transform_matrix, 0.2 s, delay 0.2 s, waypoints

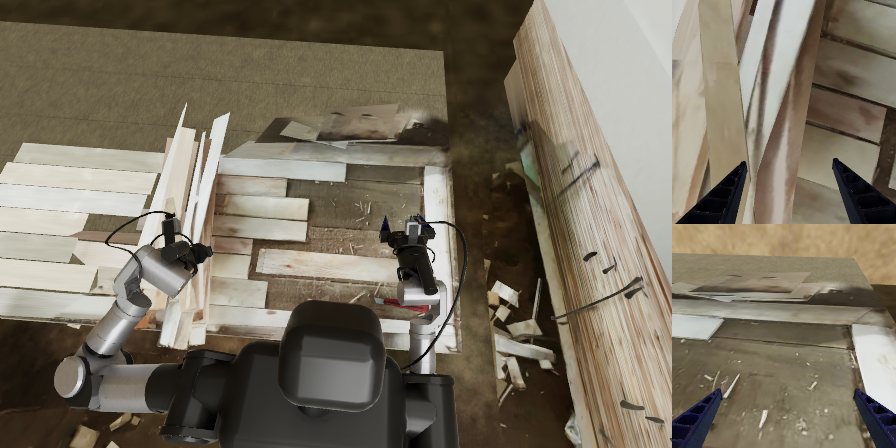R 537 -212 111, 95 16 -26, 16 -99 0, 103. L 348 408 141, 50 16 -85, 34 -94 2, 69. Camera 23 -27 1141, 42 2 -91, 9 -100 1
right matrix: 0.255 0.163 0.953 0.537 0.039 -0.987 0.158 -0.212 0.966 -0.003 -0.258 0.111; gripper: 0.103
left matrix: 0.798 0.343 0.495 0.348 0.303 -0.939 0.161 0.408 0.521 0.021 -0.854 0.141; gripper: 0.069

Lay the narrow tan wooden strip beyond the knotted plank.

left matrix: 0.797 0.382 0.468 0.342 0.332 -0.924 0.188 0.416 0.504 0.005 -0.864 0.133; gripper: 0.068
